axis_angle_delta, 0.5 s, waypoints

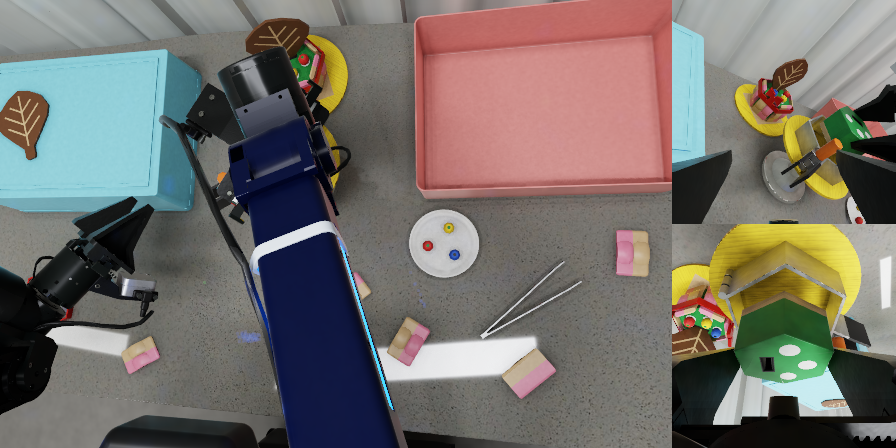R 486 -3 176, 28 45 -85, -85 53 0, 72. L 415 175 178, 79 -53 -31, -24 -73 64, 83. Camera 322 -210 726, 13 21 -97, 3 -98 -21

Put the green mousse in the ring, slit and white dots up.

right position: -0.2 0.1 -2.8; rotation: -0.33 0.89 0.31 0.4; gripper: 3.1
left position: 0.0 -0.1 0.0; rotation: 0.04 -0.09 1.00 0.3; gripper: 8.4
